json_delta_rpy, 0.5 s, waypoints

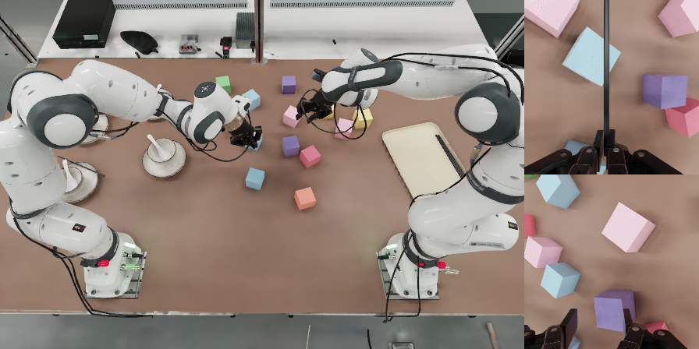R 494 -173 160, -1 47 -88, 6 -88 -47, 50. L 389 23 132, 4 -39 -92, 16 -91 39, 5. Camera -242 -7 1119, 45 0 -89, 0 -100 0

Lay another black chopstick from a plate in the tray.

{"right": {"position": {"x": 12.6, "y": 72.6, "z": 0.2}, "rotation": {"roll": 3.9, "pitch": 1.3, "yaw": -2.6}, "grip": 0.59}, "left": {"position": {"x": 24.5, "y": -73.2, "z": -0.6}, "rotation": {"roll": -3.2, "pitch": -1.9, "yaw": -7.5}, "grip": 0.01}}
